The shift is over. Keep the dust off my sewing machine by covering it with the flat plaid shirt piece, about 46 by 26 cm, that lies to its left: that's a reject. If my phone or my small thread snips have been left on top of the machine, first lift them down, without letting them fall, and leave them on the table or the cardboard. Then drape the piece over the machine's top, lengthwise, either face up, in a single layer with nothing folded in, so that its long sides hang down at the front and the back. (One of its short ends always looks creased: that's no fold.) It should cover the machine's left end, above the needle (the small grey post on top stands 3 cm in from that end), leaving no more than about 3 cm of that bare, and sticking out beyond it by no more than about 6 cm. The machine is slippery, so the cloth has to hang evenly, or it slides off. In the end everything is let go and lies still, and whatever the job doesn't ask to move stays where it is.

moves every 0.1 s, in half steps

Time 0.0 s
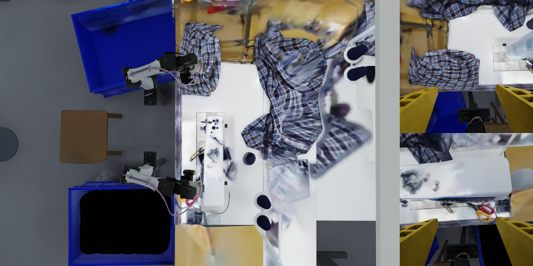C589 R495928191549587497497499400094 L495929341546589500501499400094

R497506516500494500460 L497508514496494498460
R492510532500488500460 L491514528494486498460
R485520557500478500466 L487524549490476495461
R478522575500472498486 L485522559485472491482
R478516569500474498492 L489516551487476489490
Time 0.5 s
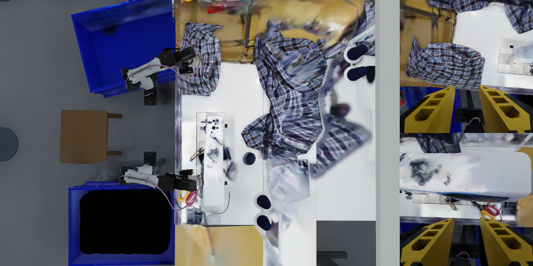C589 R493932201548588504509499400042 L492935350545589502516495401038

R478514569500476496500 L492514546487478487500
R482518571500476496500 L494516544485478487500
R478526579502472498500 L493518550485476487500
R485516553500482498500 L498508536489484489500
R487514551500482498500 L500508534489484487500
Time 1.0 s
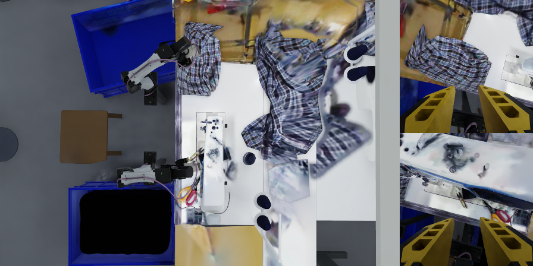C589 R489936215546588514528500404041 L489940360547588504531487406038

R485516559500480496500 L498510538487482487500
R478524577500472498500 L491520551485474487500
R483516553500482498500 L496510536489482489500
R487514551500484496500 L498512536489482489500
R487518557500482496500 L498512540487480489500
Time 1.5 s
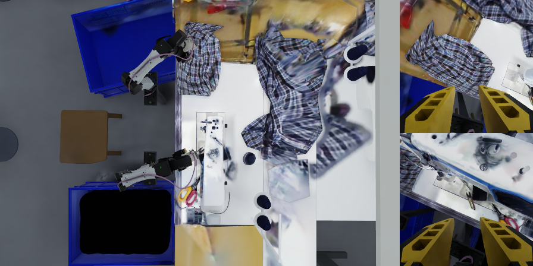C589 R486940228543588521544500410041 L487943369550586506544480412038

R482524573500474498500 L493524554483474489500
R487516555502482498500 L498518540485480491500
R491516553502484496500 L500520540485480491500
R491522561500482496500 L500518542487478489500
R486530577498476498500 L495524552485474489500
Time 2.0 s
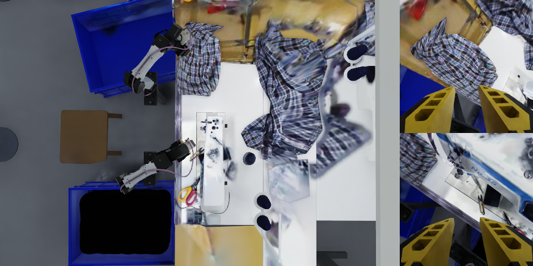C589 R482944242539587529560500420041 L484948378552585508556473422038

R493524558498484498500 L496520540487480491500
R497526558498486498500 L498520542485480491500
R495528562498484498500 L496520546485478491500
R490532579498478498500 L493526556483472489500
R495528558498484498500 L496522542487478491500
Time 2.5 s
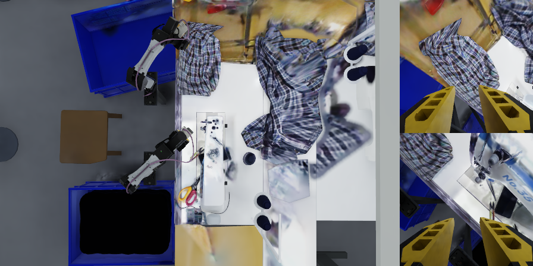C589 R479949256534588534572500430041 L481953388552585510567466434038

R497528558498484498500 L496520542487478491500
R497528562498484496500 L496520546487476489500
R494532578496478496500 L493526556483472489500
R497528560496484496500 L496522544485478491500
R499526560496486496500 L496526544487478491500
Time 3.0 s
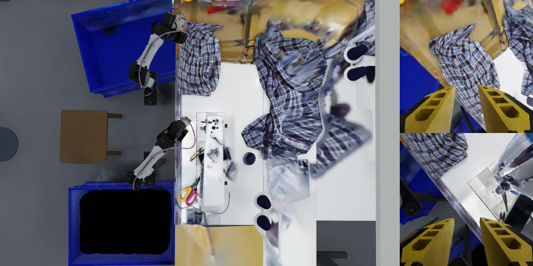C589 R477956269529589536580499440041 L479959397553584512575460447038

R500522566498484494500 L496526546487476491500
R496528582498480494500 L493532556487472489500
R502518566498484494500 L494530544487476491500
R506512568500484492500 L496536546487476491500
R506510572500482492500 L497542550489474491500
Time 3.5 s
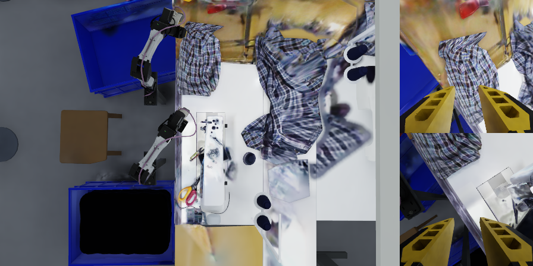C589 R476963282525590536586497449041 L477965406553584515581456462038

R503516586498478492500 L495552560487470491500
R502516568498482494500 L497544548490476493500
R500520566498482494500 L498548546492478492500
R500518568498482492500 L501554548496476492500
R498522584498478492500 L499568554496474492500
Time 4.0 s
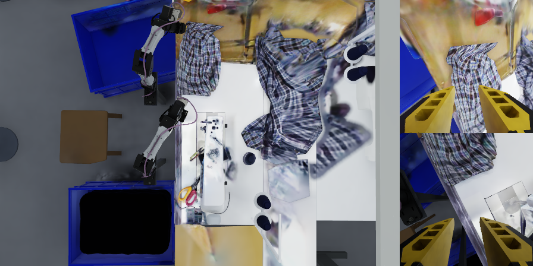C589 R475968296521590537591495460041 L476975414553583518584452476038

R498520568498482494500 L496558544496478494500
R500522566496482494500 L496552544498480496500
R500522568496482494500 L496546544502480496500
R496526584496478494500 L496554546502480496500
R493526562494482494500 L494548534498482498500
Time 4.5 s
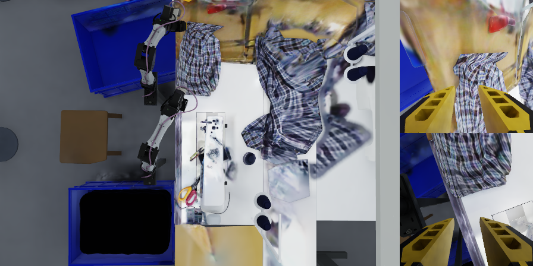C589 R475973309519591538595493470041 L476985420552582521585450485038

R493528560494482496500 L494538530498484500500
R495526564494480494500 L495526526500488500500
R496530578494478494500 L495524526502488498500
R491532557492482496500 L495524518500490500500
R487542551488484499500 L493520512498492500500
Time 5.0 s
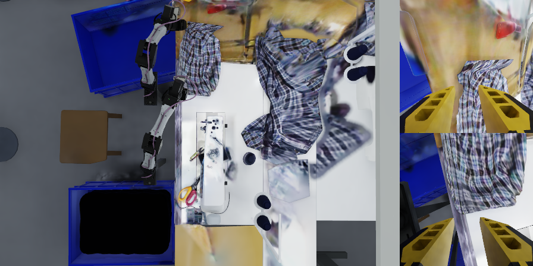C589 R474979324517591539598490481041 L477990424551582525586450490038

R489544551488484499500 L492514508498494500500
R492544567490484499500 L492510506
R488544547490486499500 L492510504
R486546533488490501500 L492510504
R487542523490494501500 L494510502
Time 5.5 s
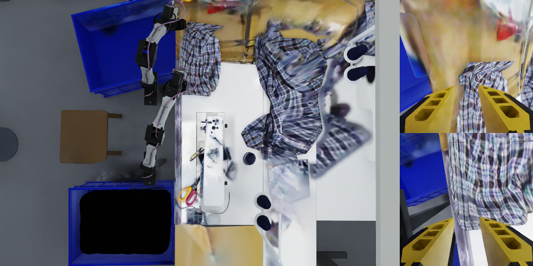C589 R473986336515591538599489489041 L476991425551582526586449492038

R491536528492496500500 L496508500
R491538524492496500500 L498504500
R491536519492498500500
R492530508492498500500
R492526504492498500500
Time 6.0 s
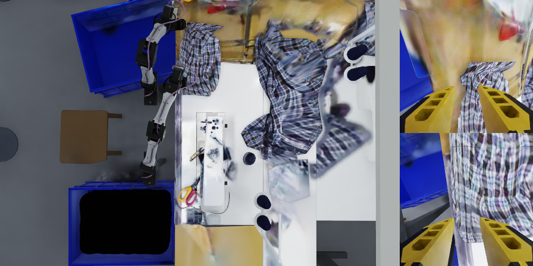C589 R473990341514591538599489490041 L476992425551583525586449493038

R494522506494498500500
R494524508494500500500
R492528508492500500500
R490530507492500500500
R490528503492500500500
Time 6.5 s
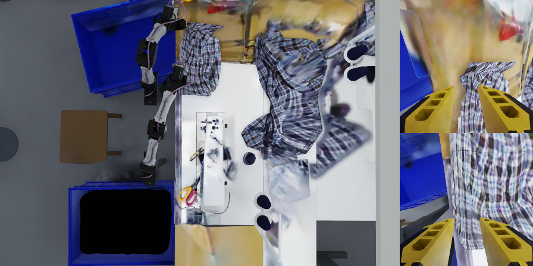C589 R473992344514591538599488491041 L476992425551583525586449493038

R492524494492500500500
R494518494492500500500
R496514494494500500500
R496514494494500500500
R496516494494500500500
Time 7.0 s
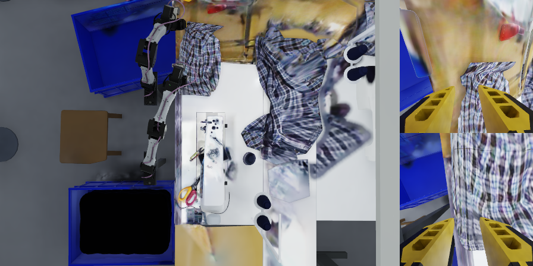C589 R472992344514591538599488491041 L476992425551583525586449493038

R496516494494500500500
R496514496
R498506498
hold
R502494500
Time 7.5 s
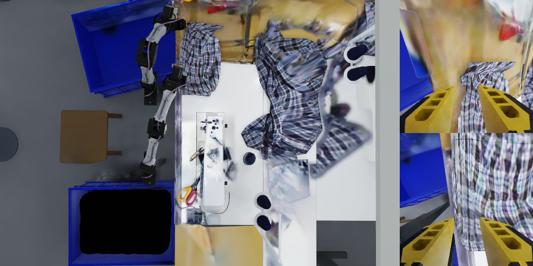C589 R472995343514593535599488491041 L476992425551583525586449493038

R502496500
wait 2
R498502500 L500506500
R494506500 L500512500
R490510501 L500518498
R488512501 L500520498500502500500
R486508503 L500522496
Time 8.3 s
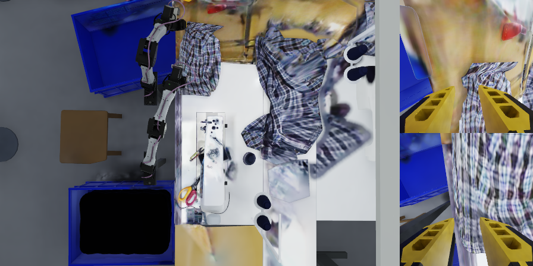C589 R470997343514593534599489491041 L476994425550583525586450493038

R488504505 L500522496
R490498507 L500522496
R492494508 L500522496500504500500
R492492508506500498500 L500520498
R490494505 L500518496
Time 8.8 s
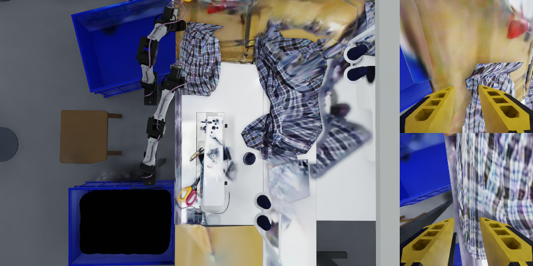C589 R468999343513593533599489492041 L475998425550583524586450494038

R494494504 L504518496
R496494504 L506518494
R500494506506502498500 L510518495
R502496506506502498500 L512518493
R502498506 L514518493
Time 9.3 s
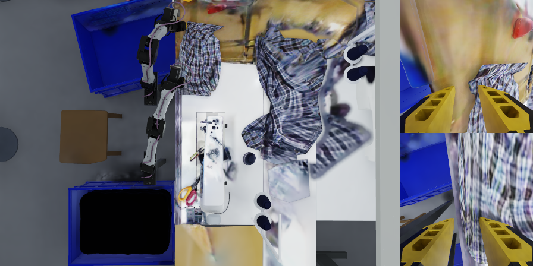C589 R468999343514593533599488491041 L475999426550583525586450494038

R502502504 L514520493
R502506504 L514520493
R500500500500500500500 L500500500500500500500
R500500500 L500500500500500500500
hold
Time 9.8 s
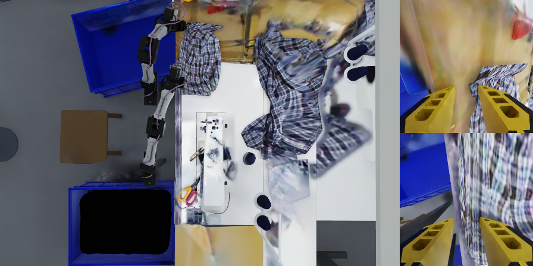C589 R468999343515593534599488491041 L476999427551582526586449492038

L504500496
L502500496
L504502496
L504500492498504500500
L505500488496506502500
L505500484496506502500
L507500480496506502500
L507504482
L509508481
L511512481
L511516481
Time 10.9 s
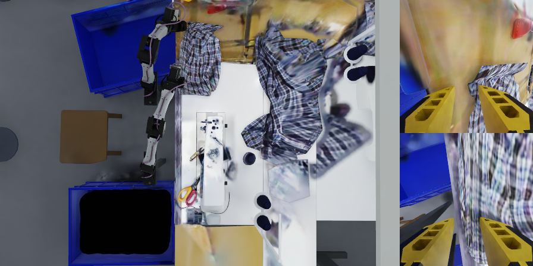C589 R468999343515593534599488491041 L477999426551582526586449492038

L509520481
L507524484
L507528484
L509532483
R500500500 L500500500500500500500
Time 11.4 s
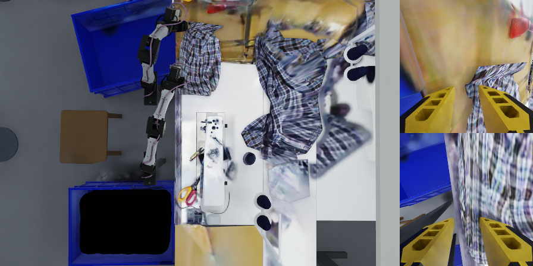C589 R468999343515593534599488491041 L478999426552581527585449490037

L500500500
hold
L502502496
R500504500 L502504496
R500510500 L502508496
R500514500500500500460 L500512498498500500463
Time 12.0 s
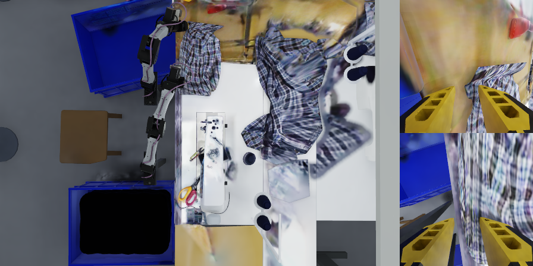C589 R468999343514593533599488491041 L478999426552581527585449490037

R500518500500500500460 L500516498498500500463
R498518498500500500481 L500514498500500500485
R498514498500500500492 L502510500
R498514498500500500492 L502506500
R498512498500500500492 L500506500
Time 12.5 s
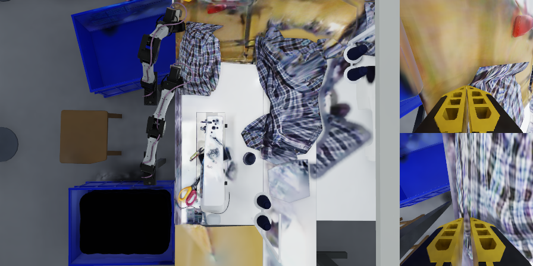C589 R469999344515593534599487491009 L478999426552582526586449490000

R498512498 L500506500
R498512498 L500506500
R498512498 L500506498
R498512496 L500506498
R498512496 L500506498
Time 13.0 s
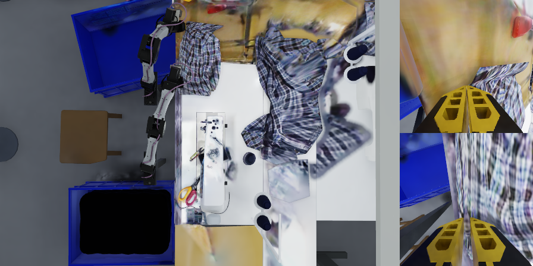C589 R469999344515593534599487491009 L478999427552581527585449490000

R498512496 L498504498
R498512496 L498504498
R498512496 L498504496
R498512496 L500504496
R498512496 L500504496
R498512496 L500504496
R498512496 L498504498
R498512496 L498504498
R498512496 L498504498
R498512496 L500504496
R498512496 L500504496
R498512496 L498504498
R498512496 L498504498
R498512496 L498502498
R498512496 L500502496
R498512496 L500502498
R498512496 L500502498
R498512496 L498502498
R498512496 L500500498498500500540
R498512496 L500496498498500500540
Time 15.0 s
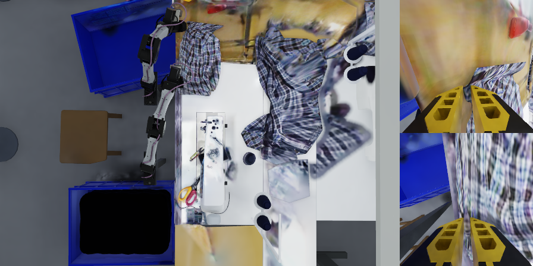C589 R469999344515593534599487491009 L480999427555579527583446488025

R498512496 L494486492498500502528
R498512494 L477486487497496510500
R498512494 L472476469497496520500
R498512494 L469466452500496530500
R498512494 L475468435502498542500
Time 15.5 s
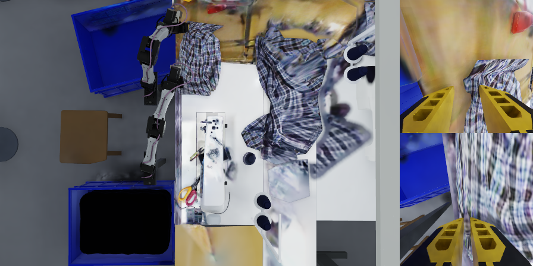C589 R469999344515593534599487491009 L477999422547585525588453491040

R498512494 L485470435506502544500
R498512494 L494466462512502531500
R498512494 L491464476513500527500
R498512494 L489464485515498523500
R498512494 L491462486515498521500
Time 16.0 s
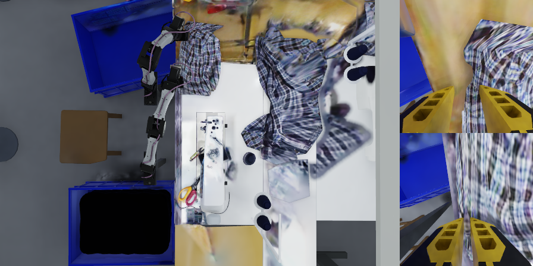C589 R469999344515593534599487491009 L476999411528593523596474488040

R498512494 L495462486513500517500
R498512494 L498462492513498511500
R498512494 L498464494513498509500
R498512494 L500466492511498509500
R498512494 L502466492511500509500
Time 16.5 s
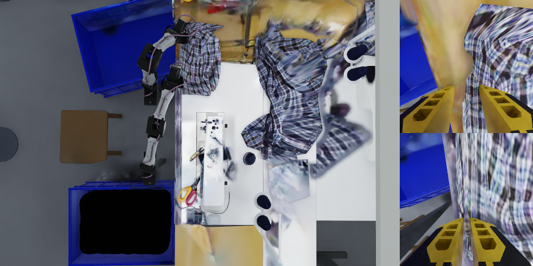C589 R469999344515593534599487491009 L475999408519595525598484487040

R498512494 L501466490511500509500
R498512494 L502466492508500506500
R498512494 L502468492506500502500
R498512494 L502470496
R498512494 L502470498506500498500
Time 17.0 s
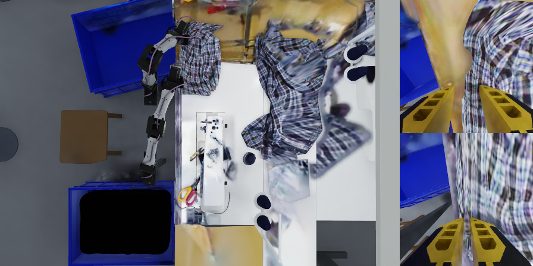C589 R469999344515593534599487491009 L475999407513596526599490486040

R498512494 L502468500506500496500
R498512494 L502468500506500496500
R498512494 L504472502506500496500
R498512494 L506476508506500496500
R498512494 L507486510506500496500
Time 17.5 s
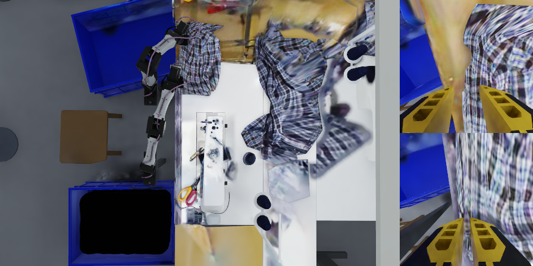C589 R469999344515593534599487491009 L475998405514595527598490486040

R498512494 L504492508
R498512494 L504494508
R498512494 L504494508
R498512494 L504496508
R498512494 L504496508
R498512494 L504496506
R498512494 L504498504
R498512494 L502498504
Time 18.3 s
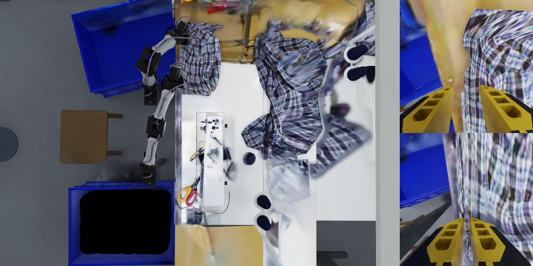C589 R469999344515593535599487491009 L475998406515595528598489486040

R498512494
R498512494
R498512494
R498512494 L502504500
R498512494 L504510498
R498512494 L506516496
R498510494 L504522496
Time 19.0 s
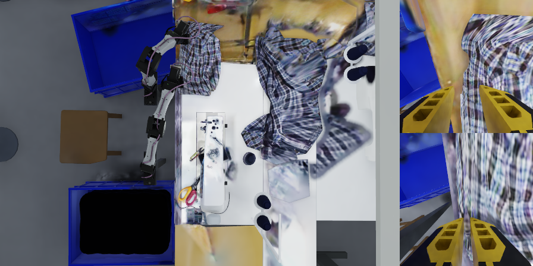C589 R469999344516593535599487491009 L476997407516594530598488486040

R496512492 L502530492
R498512492 L497530490
R498512492 L495534490494500504500
R498510492 L495538490494500504500
R496512492 L495538490494500504500
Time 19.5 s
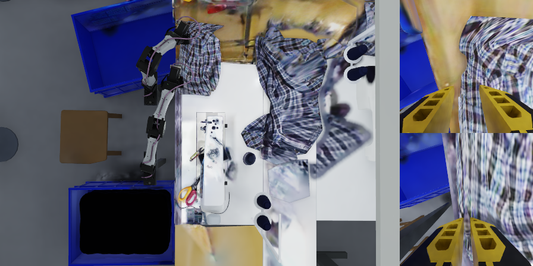C589 R469999344516592535599487491009 L477998408517593532598487486040

R498512492 L493542486492500506500
R498512492 L495544486492500506500
R498510492 L495540488492500506500
R498510492 L493542488492500506500
R498510492 L493542488494500506500
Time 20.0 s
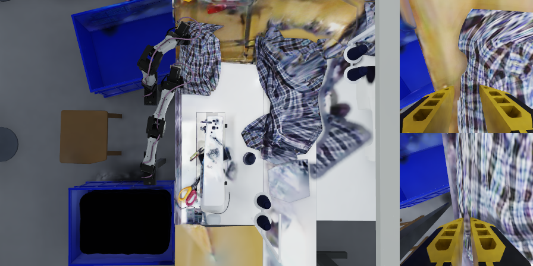C589 R469999344516592535599487491009 L478999407517594531598487486040

R498512492 L493540488494500504500
R498510492 L493542486494500506500
R498512492 L493544486492500506500
R498512492 L491544486492500506500
R496512492 L500500500500500500500
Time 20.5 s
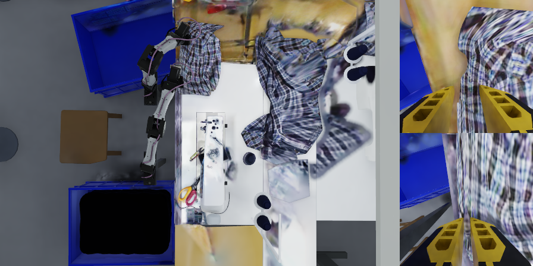C589 R469999345516592535599487490009 L478999408518593532598486486040

R495512490 L500500500
R495512490
R495512490
R495512490 L500508498
R495512490 L500514498
R495512490 L500518498498500500460
R495512490 L498522498498500500460
R495512490 L496522496498500502480
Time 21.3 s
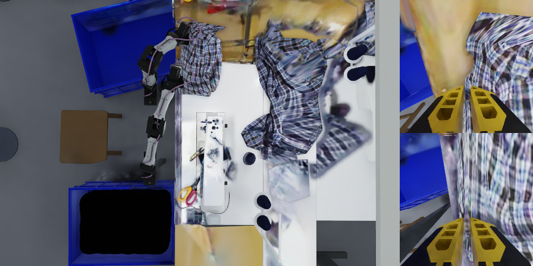C589 R469999345517592536598486489009 L478999409517592534598487486008

R491512488494496502492 L498522494496500502493
R493512488494496502492 L500522492496502502493
R493512488494496502492 L500522492496502500493
R491512490494496502492 L500522492
R491512488494496502492 L500520492
R493512488494496502492 L500518494
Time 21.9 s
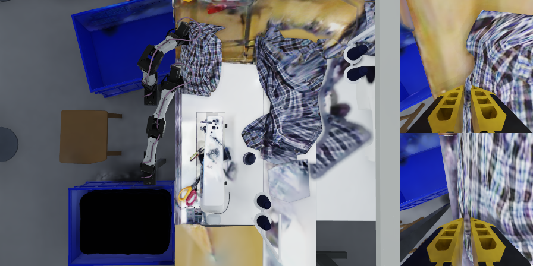C589 R469999345517592536598486489009 L478999409518592534598486486008

R493512488494496502492 L498516494
R491512490494496502492 L498512494
R491512488494496502492 L498510494
R493512490494496502492 L498510494
R491512490494496502492 L498510494
R495498490494496500492 L502496494496500498493
R497484490494498500492 L504482494496500496493
R505464488494498494492 L510462493493500490493
R511444489493498490492 L518442491493500484493
R523422489493498480492 L529420488492502470493
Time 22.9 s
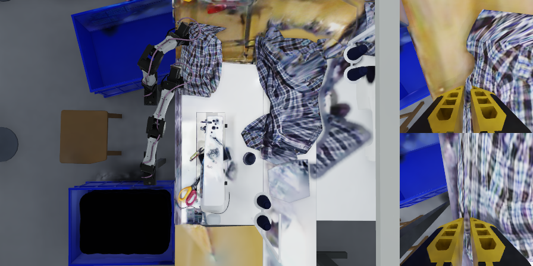C589 R470999343518593532598485489009 L479999407520593531598484485008

R534404490495496474492 L540400492494500458493
R542394492496496468492 L548384493495498450493
R546386490498498464492 L554378491493498446493
R547376485498498460492 L555372489493498442493
R547366483500500460492 L555366487493498440493
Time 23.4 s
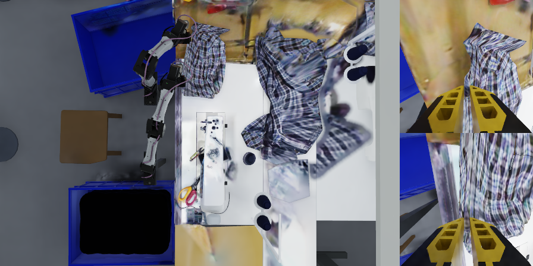C589 R476990341532591528595468493009 L486988404542587526591460486008

R545348480500500458492 L553356485493496440493
R545332478502500458492 L553346485495496438493
R533360482504502468492 L540374492497498452493
R527368479504502470492 L534378494498498456493
R525378475500502470492 L530382496498496458493
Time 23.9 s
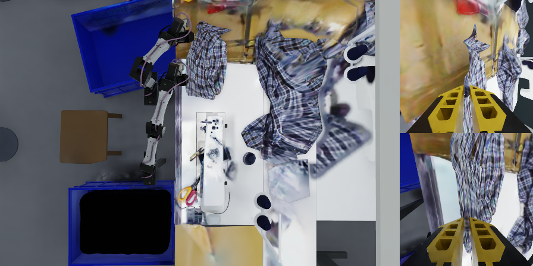C589 R482975340546584527588453495009 L493973401563575521578438489008

R525382475501502472492 L526388499500496462493
R523392477501504474492 L522388503506494466493
R513436479497504482492 L515406511511496473493
R509456483497504486492 L509428516513496483493
R507466486497504488492 L507436520515498487493
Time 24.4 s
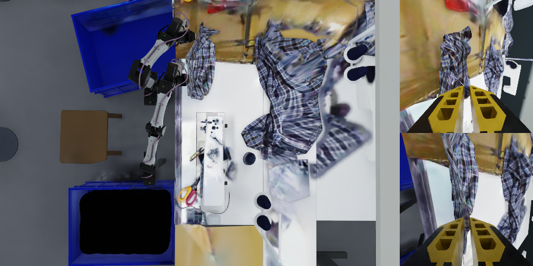C589 R485963338554580527584446495008 L496965398572567517569427497008

R507466490499504488492 L507438520517498487493
R507462490501504488492 L505438522517498489493
R507462490501504490492 L505438522519498489493
R508468492500502492492 L505442520517500489493
R506476492498502494492 L501456518516498493493
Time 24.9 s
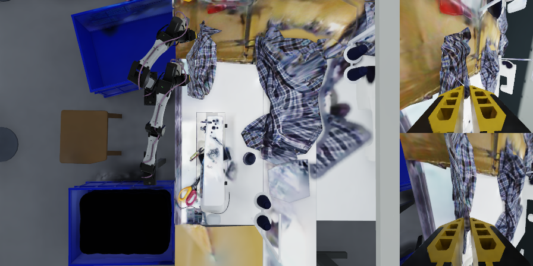C589 R485960338556578528582443493009 L497961398574564519566425496008

R505486490 L501474516512498495493
R503492490 L499490512508498500493
R501494490 L501494510508498500493
R499496490 L501494510508500500493
R499496490 L500494508506500500493
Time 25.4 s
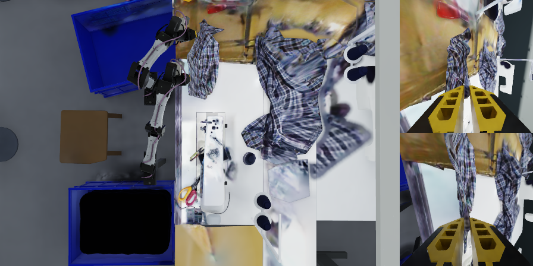C589 R486959338558576528581441493009 L497958399575563520565424494008

R500496492 L500494508506500500493
R500496492 L500494508
R500496492 L500496508
R500496494 L500496506
R498496494 L500496506
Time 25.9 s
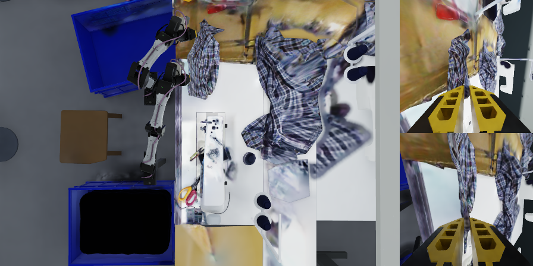C589 R486959338558577528581441493009 L497958399576562521565424492008

R498496496 L500498504
R498496498
hold
hold
hold
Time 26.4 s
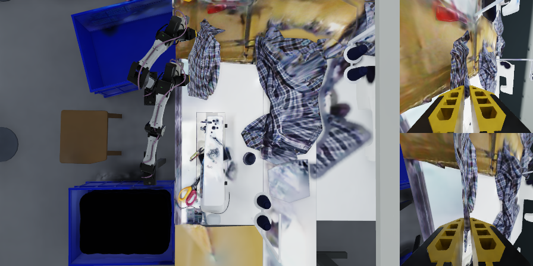C589 R485958337558577528581441494009 L497958400576562522565424492008

hold
hold
R501498490 L499498482
R501500488502500500492 L501498482
R501498474504498500492 L500498466496502500493
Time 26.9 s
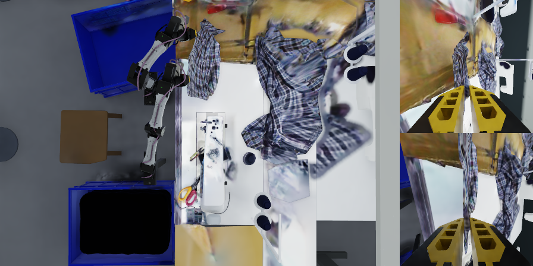C589 R485958336558577527581442495009 L497956400576561523564424490008

R502480456506498496492 L501494446492502496493
R505452446510500491492 L498488430490502493494
R513416449511502485492 L497462436489498485494
R519420451503504482492 L499446438487496479494
R521426449497504478492 L505446436481500477494
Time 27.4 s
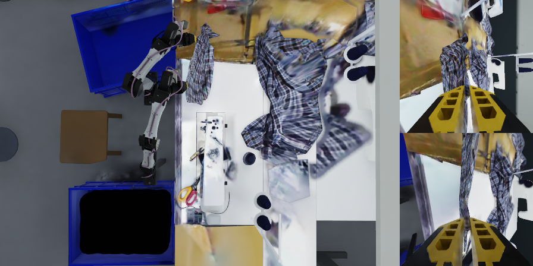C589 R482947325561574530578438495009 L497943389582552524556418487007

R523426445493506476492 L506452432477502477494
R521426435493506476492 L510456423475504477494
R520424429493506476492 L512456417475506477494
R520428419493508478492 L513456405477506477494
R521432413495508478492 L513462401477506479494
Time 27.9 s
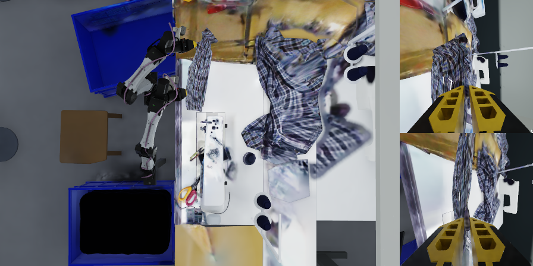C589 R483932312569567528570429496009 L498927375590537520540409488007

R523446411495508480492 L515476403477504483494
R526454415497508480492 L513492411477502487494
R526458429499508482492 L512506425478500491494
R527462434501508484492 L512512429478498495494
R529466434501508484492 L512514431478496497494
